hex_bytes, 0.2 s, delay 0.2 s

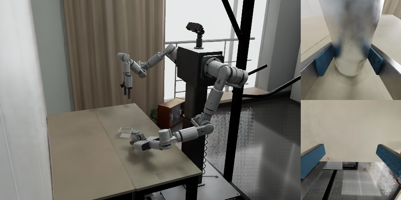R -193 723 2089, -1 100 -2, -38 1 93, 94. L -101 861 1553, -61 30 73, 77 0 64, 50. Camera 908, 0 34 94, 100 0 0

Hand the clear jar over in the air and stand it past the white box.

80080080080080080000087C8027D9800800800E9E
